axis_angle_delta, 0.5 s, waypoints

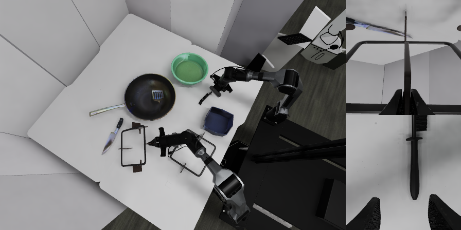R 377 -277 118, 6 -17 -98, 96 -25 10, 41. L 538 247 197, 70 47 -54, -57 82 -4, 4. Camera 375 299 1095, 16 -26 -95, -86 -51 0

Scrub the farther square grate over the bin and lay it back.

right position: 0.0 0.0 -0.1; rotation: 0.35 0.93 0.14 0.4; gripper: 4.2
left position: -1.3 -1.3 -8.5; rotation: -0.47 0.88 -0.04 14.8; gripper: 0.0
